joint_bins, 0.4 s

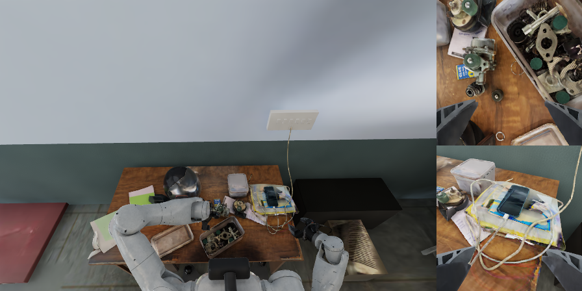R joints -111 -67 138 -113 -2 38 70, 354 -412 180, 74 30 -60, 38 -93 0, 79. L joints 149 55 -135 -115 -61 38 -20, 393 77 178, 22 -18 -96, -96 10 -24, 79. Camera -71 31 1301, 68 -1 -74, -2 -100 0

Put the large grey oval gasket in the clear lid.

128 128 128 128 128 128 128 255 137 168 125 133 110 124 136 253
